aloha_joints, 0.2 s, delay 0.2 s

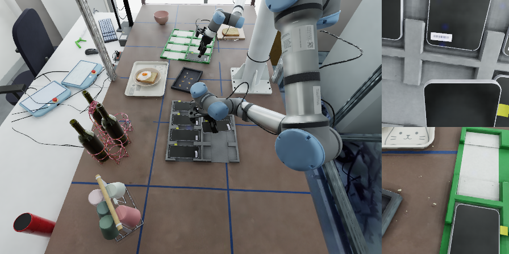R joints 16 -78 112 -76 76 78, 363 -218 68, 41 1 -91, 2 -100 0, 88. L joints -40 -82 -113 -105 -133 -62, 263 472 79, -32 -5 -95, 14 -99 0, 76. Camera 369 1127 995, 3 -58 -82, -100 -4 -1
[-0.694, -1.428, -1.964, -1.832, -2.317, -1.084, 0.87, 0.282, -1.358, 1.962, -1.331, 1.318, 1.362, 1.00]

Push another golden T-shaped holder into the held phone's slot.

[-0.771, -1.627, -1.811, -2.030, -2.404, -1.836, 0.41, 0.486, -1.020, 1.704, -1.384, 1.791, 0.581, 0.20]
